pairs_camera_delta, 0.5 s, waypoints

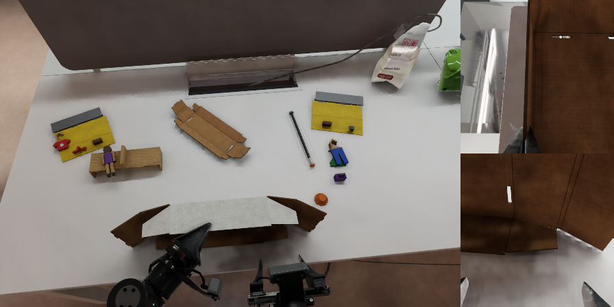R 116 250 673, -9 -61 78, 99 -11 3, 87. L -48 153 593, 63 -68 39, 0 50 87, 3. Camera 748, 0 -51 -86

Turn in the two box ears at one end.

R: position x=-2 y=-6 z=-6 rotation rx=+1.4 ry=-1.3 rz=+1.5 grip=+1 | L: position x=+0 y=+0 z=+0 rotation rx=+0.1 ry=+0.0 rz=+0.0 grip=-3
